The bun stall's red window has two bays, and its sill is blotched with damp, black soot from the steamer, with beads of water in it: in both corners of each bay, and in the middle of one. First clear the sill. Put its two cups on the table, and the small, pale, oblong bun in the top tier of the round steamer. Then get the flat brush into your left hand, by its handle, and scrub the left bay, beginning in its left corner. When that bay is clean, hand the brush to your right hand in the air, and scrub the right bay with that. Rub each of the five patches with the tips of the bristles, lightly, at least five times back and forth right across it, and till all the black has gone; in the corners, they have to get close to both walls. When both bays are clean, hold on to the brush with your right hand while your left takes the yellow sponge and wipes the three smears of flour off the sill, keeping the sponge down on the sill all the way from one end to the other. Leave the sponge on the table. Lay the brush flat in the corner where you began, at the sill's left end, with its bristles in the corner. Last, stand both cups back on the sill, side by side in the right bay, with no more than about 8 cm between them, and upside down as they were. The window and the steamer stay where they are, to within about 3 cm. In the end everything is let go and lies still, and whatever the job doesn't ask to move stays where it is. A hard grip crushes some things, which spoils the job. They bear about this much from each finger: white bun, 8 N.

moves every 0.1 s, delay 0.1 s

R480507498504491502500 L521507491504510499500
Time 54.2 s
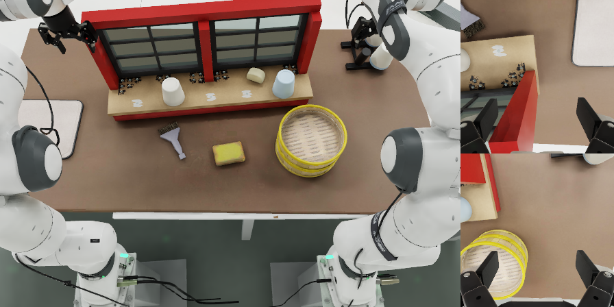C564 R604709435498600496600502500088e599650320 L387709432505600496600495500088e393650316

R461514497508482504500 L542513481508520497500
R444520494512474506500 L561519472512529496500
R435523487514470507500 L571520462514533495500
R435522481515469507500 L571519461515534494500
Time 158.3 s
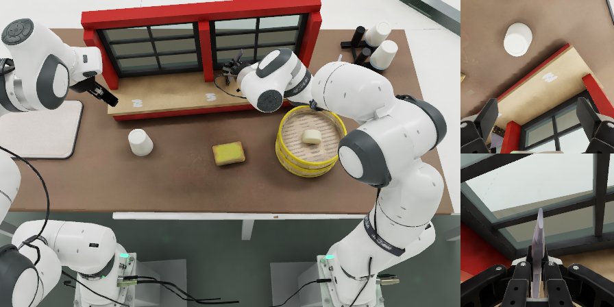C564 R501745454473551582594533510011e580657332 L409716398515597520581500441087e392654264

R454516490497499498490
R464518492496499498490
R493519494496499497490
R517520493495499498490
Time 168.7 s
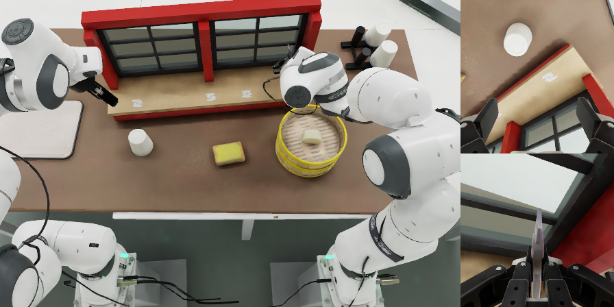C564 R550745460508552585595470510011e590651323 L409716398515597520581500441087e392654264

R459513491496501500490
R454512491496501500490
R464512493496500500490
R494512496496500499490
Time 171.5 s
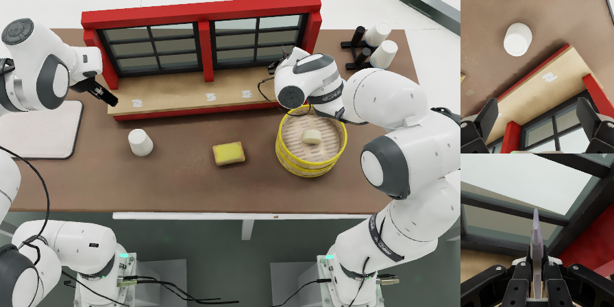C564 R548745459508552585595469510011e590651323 L409716398515597520581500441087e392654264

R524508486
R522508486497501501490
R522507486497501501490
R522506486497501501490
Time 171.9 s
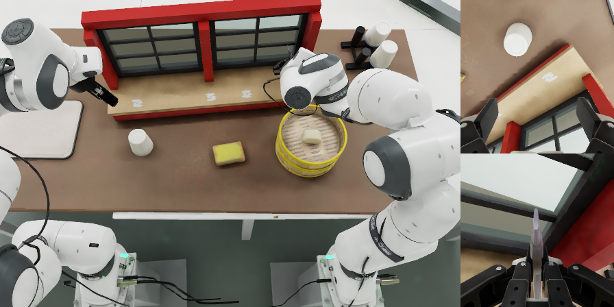C564 R552745459508552585595469510011e591651322 L409716398515597520581500441087e392654264

R522506486497501501490
R519506486497501501490
R516506486497501501490
R516506486
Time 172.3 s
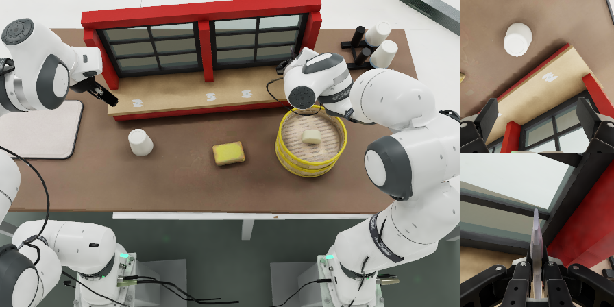C564 R554745459507553585595470510011e591650321 L409716398515597520581500441087e392654264

R515506486
R515506486
R500500500500500500490
R500500500
hold
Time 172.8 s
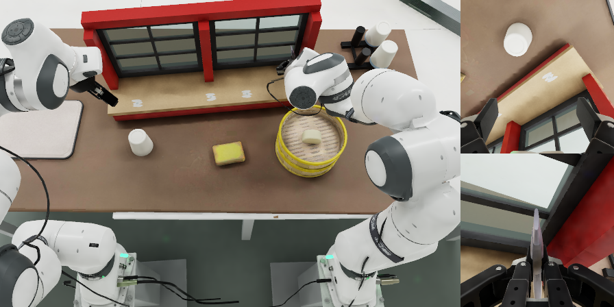C564 R554745459507553585595470511011e591650321 L409716398515597520581500441087e392654264

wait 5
R485501500
R470502499
R461503499
R452504498
R449505498499502501490
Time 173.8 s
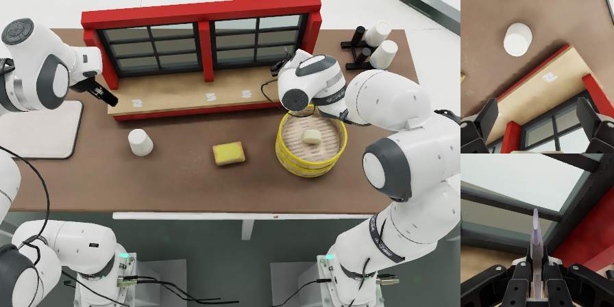C564 R548745458507551585594469510011e590651322 L409716398515597520581500441087e392654264

R452506499
R481508500
R510509501497500500490
R534509501496500500490
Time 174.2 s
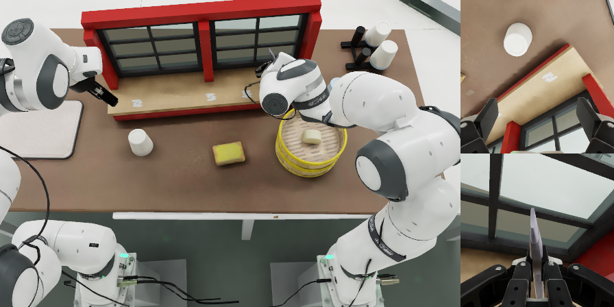C564 R538745457509550586595469508011e587652323 L409716398515597520581500441087e392654264

R534509500496499500490
R541511498496499501490
R545507495497500501490
R550508494497500501490
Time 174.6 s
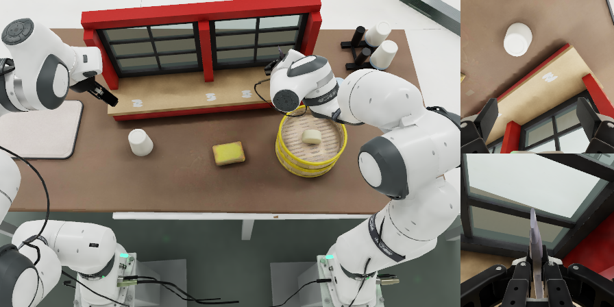C564 R546745460509550586594468509011e589651323 L409716398515597520581500441087e392654264

R540505491496501501490
R511507491496501502490
R489508493497501501490
R470509494
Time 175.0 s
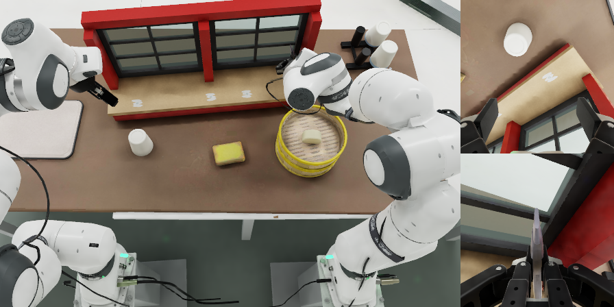C564 R554745460508551586595469510011e591651322 L409716398515597520581500441087e392654264

R469509495
R459508494497500500490
R455508495497500500490
R449508495497500500490
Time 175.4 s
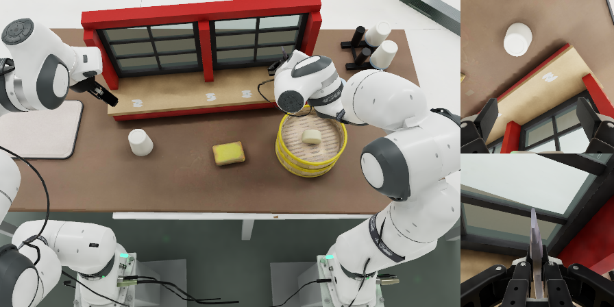C564 R546745458508550586595470509011e589651322 L409716398515597520581500441087e392654264

R459508497497500500490
R488510500496500499490
R516510502496500499490
R536510502496500500490
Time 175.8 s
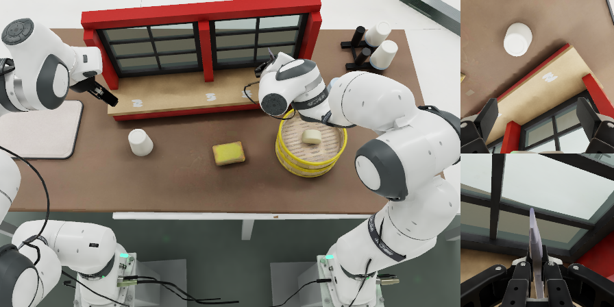C564 R537745457509549587595469508011e587652323 L409716398515597520581500441087e392654264

R535510500496499500490
R541511499496499500490
R545509497496500501490
R552509497496500501490
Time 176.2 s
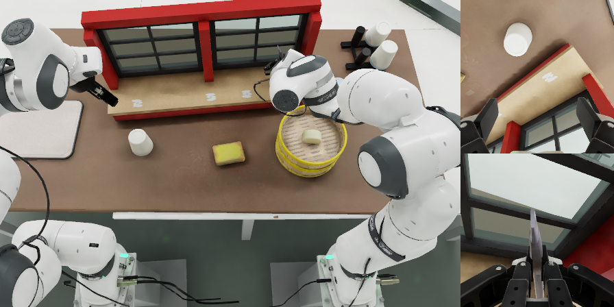C564 R546745460508550586594468509011e588651323 L409716398515597520581500441087e392654264

R544508495496501501490
R516509494496501501490
R490509494497502500490
R470508493
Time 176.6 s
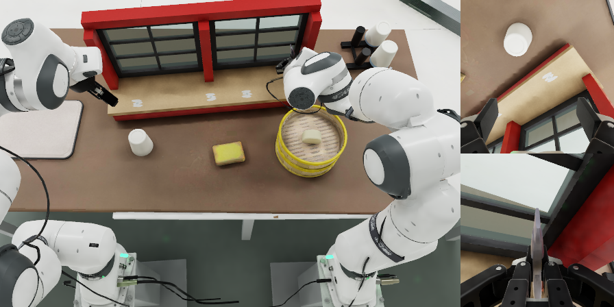C564 R554745460507551586595469510011e591651322 L409716398515597520581500441087e392654264

R469508494
R460507493
R456507493497500500490
R451506494497500500490
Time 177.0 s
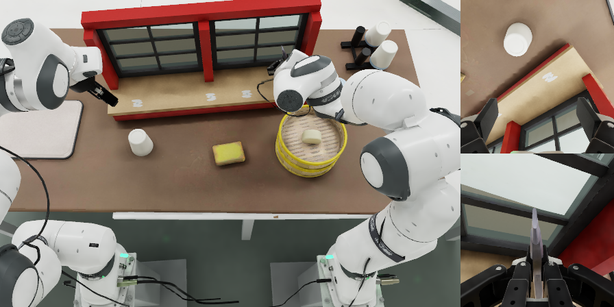C564 R546745459508550586595469509011e589651323 L409716398515597520581500441087e392654264

R460508497497500500490
R489509499497499500490
R517510500497499500490
R537510499496500500490
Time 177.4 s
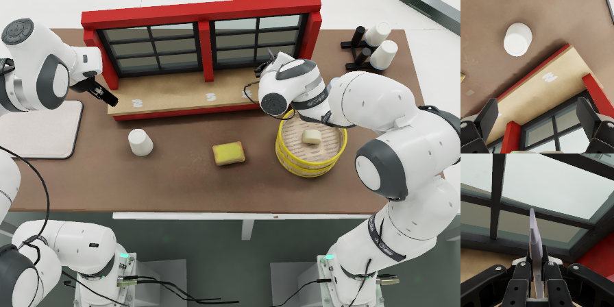C564 R537745457508550586595469508011e587652323 L409716398515597520581500441087e392654264

R536510498496500500490
R542512495496500501490
R545512491496500501490
R551510490496500502490
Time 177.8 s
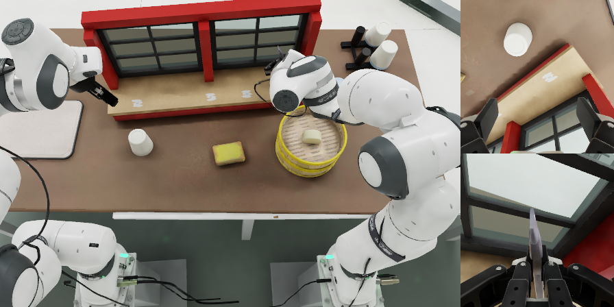C564 R546745460509550586594468509011e589651323 L409716398515597520581500441087e392654264

R542510488496501502490
R514509490496501501490
R487507492497501501490
R471507495497501500490
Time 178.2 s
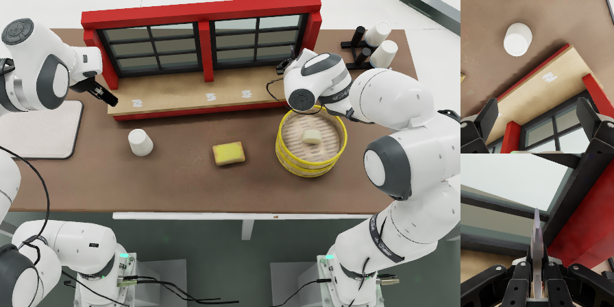C564 R554745460508550586595470509011e591651322 L409716398515597520581500441087e392654264

R468507496497501500490
R459506495497500499490
R454505496497500499490
R449505497497499500490
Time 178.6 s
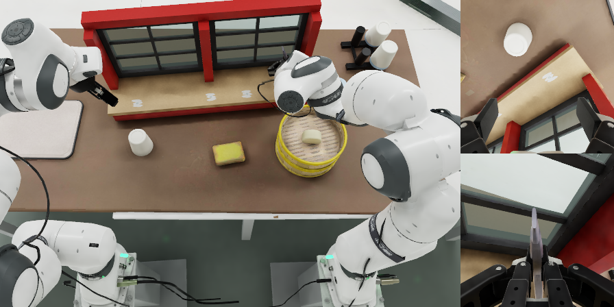C564 R546745458509550586595470508011e589651322 L409716398515597520581500441087e392654264

R460505499497499500490
R489505501497500500490
R518505502497500499490
R535504501497500500490
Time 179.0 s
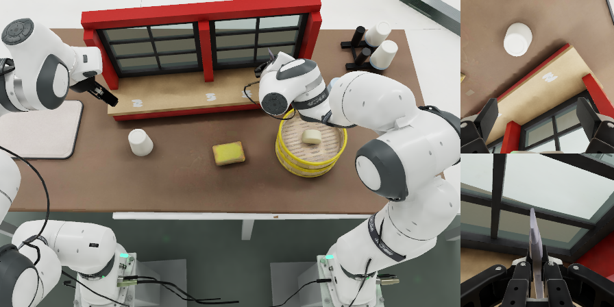C564 R537745457508550586595470509011e587652323 L409716398515597520581500441087e392654264

R535504499496499500490
R535506496497499500490
R532503494497499500490
R528503492
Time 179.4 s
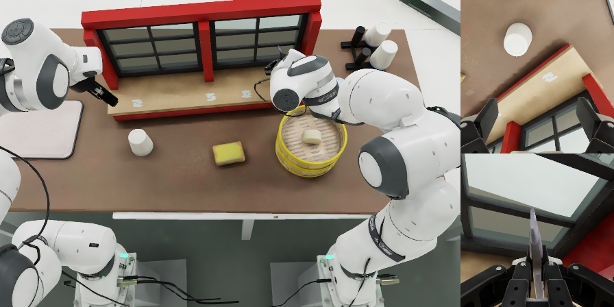C564 R546745459509551586595469509011e589651323 L409716398515597520581500441087e392654264

R524503491
R521502491
R518502491
R516501492
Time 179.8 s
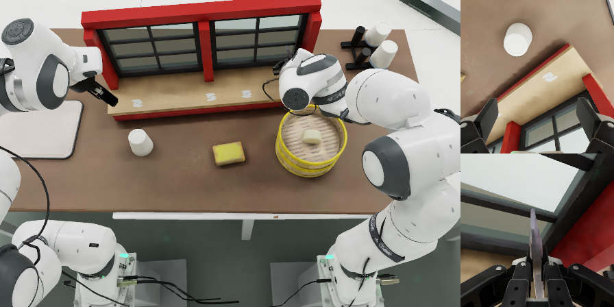C564 R552745460509551586594468509011e590651322 L409716398515597520581500441087e392654264

R514502492
R516502492
R518502492
R518502493
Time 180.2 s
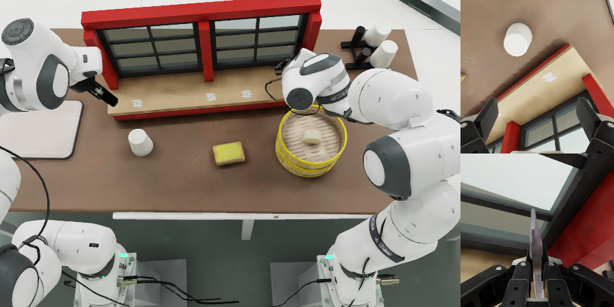C564 R553745459508551586595469510011e591651322 L409716398515597520581500441087e392654264

R518502493
R517502493
R517502493
R516502493
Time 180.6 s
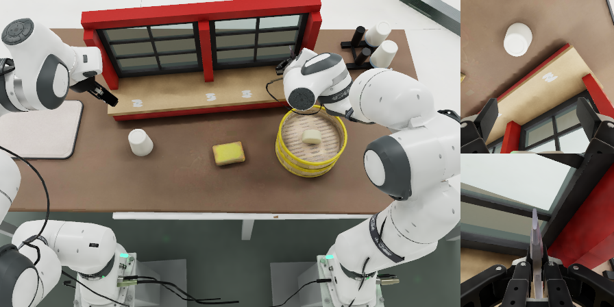C564 R554745459507551585595470510011e591651322 L409716398515597520581500441087e392654264

R500500500500500500490
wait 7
R499491493497500500490 L522510496501506499500
R497482485494500499490 L543520492502512498500
R496474477491500499490 L563531488503517497500
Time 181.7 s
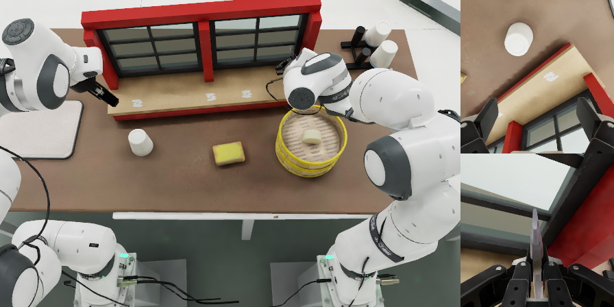C564 R554745459508552585595470510011e591650321 L411717398516597520579499439087e391654264

R495466471489499499490 L572537486504519497500
R502461461489499501490 L573540484505519496500
R508460454490499502490 L571539483505519496500
R519461446490500506490 L570539484505519496500
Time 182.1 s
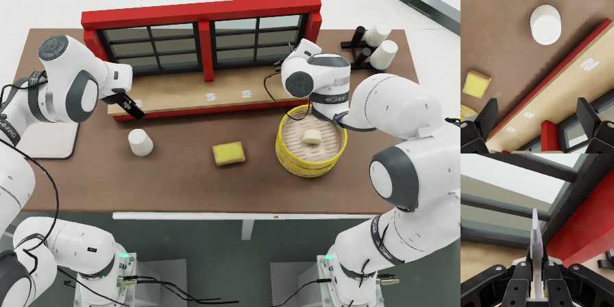C564 R553738454509562578595471512011e593648314 L432726393524596518566498425087e389654265

R527463439491501508490 L569538484504519496500
R541465444491501510490 L570538485504519496500
R551468449491502511490 L570539486504519496500
R565472462492502511490 L570539487504519496500
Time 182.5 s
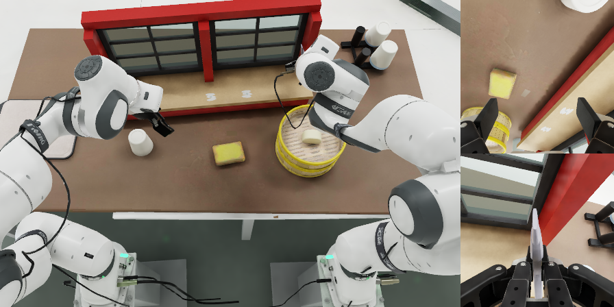C564 R561728441507570571597479511011e598646297 L453736388531594515549497413087e386652270

R571475472492501511490 L570539486504519496500
R575478481492501511490 L568540487504519497500
R574479485492500512490 L567540488504518497500
R572479488492500512490 L557541492504514497500
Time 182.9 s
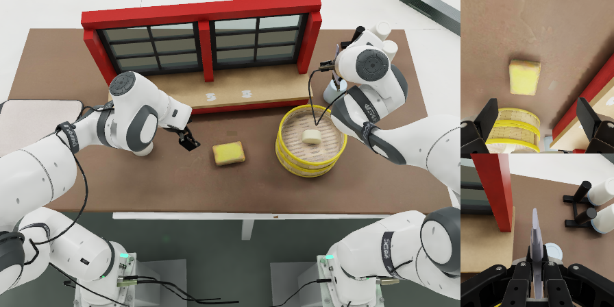C564 R586722434505576565599487507011e610648283 L474747382538592511531498405087e389649281

R570479489492500513490e534512479 L550541497503511498500
R544481493495498510490e523509486 L538543503502506499500
R518485497498497507490 L532544506502503499500
R498490499499497505490 L521531507
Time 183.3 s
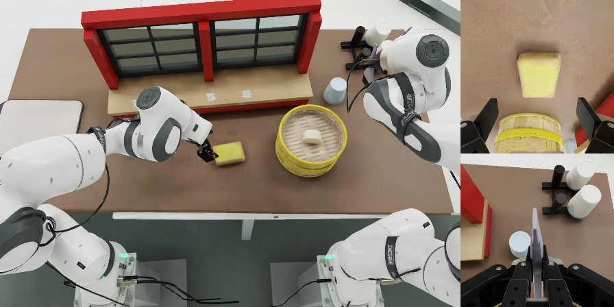C564 R608718431501581559600496504011e618651278 L488760380541591508521499402087e396648294

R490493500500496504490 L514518505
R491493500500496504490 L509504503
R492493501500496504490 L506496501
R494493500500497503490 L504494500
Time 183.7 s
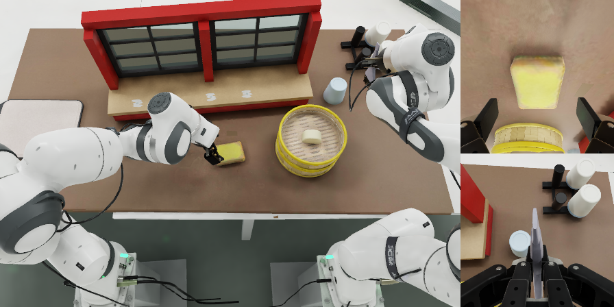C564 R608717431499581558600498505011e619651277 L491767381540591507520499402087e402648301

R498495500 L503495499
R500497499 L502496498
R500499498 L501497498
R500499498 L500498498
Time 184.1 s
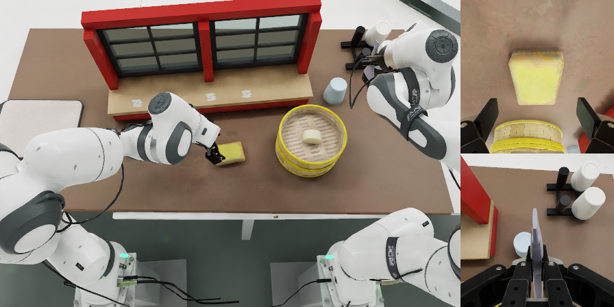C564 R607716431496581558600500507011e619651277 L492767382541591508520500402087e402648301

L498499498
L497499498
L497499498
L497499498
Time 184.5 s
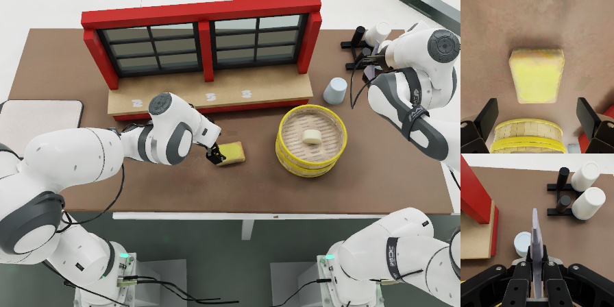C564 R607715431496581558600500507011e620651277 L493766382541591509520500402087e402648301

L497499498
L497499498
L498499498
L498499499
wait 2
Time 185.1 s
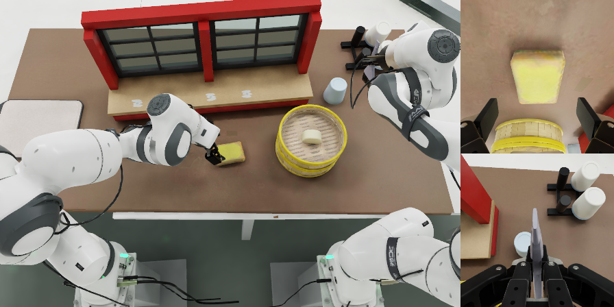C564 R607715431496581558600500507011e620651277 L492766381541591509520501402087e401648300

hold
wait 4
L505512502
L510522503
L515532504
